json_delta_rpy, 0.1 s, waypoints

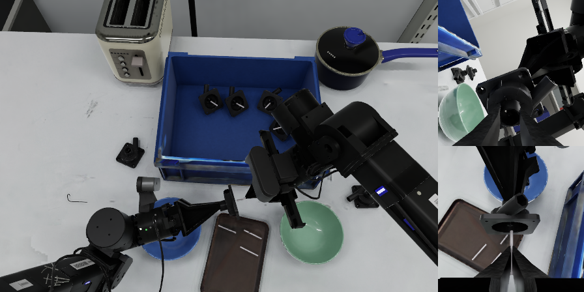R 241 -22 180, -15 55 -82, 96 27 0, 1. L 221 44 162, 29 -95 10, -36 -1 93, 17. Camera 41 32 776, 44 1 -90, 3 -100 0

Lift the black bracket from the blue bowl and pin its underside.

{"right": {"position": {"x": 0.9, "y": -1.3, "z": -2.1}, "rotation": {"roll": -0.6, "pitch": 0.1, "yaw": -0.1}, "grip": 0.00}, "left": {"position": {"x": -0.9, "y": 0.0, "z": 2.2}, "rotation": {"roll": -0.1, "pitch": -0.5, "yaw": -0.5}, "grip": 0.00}}
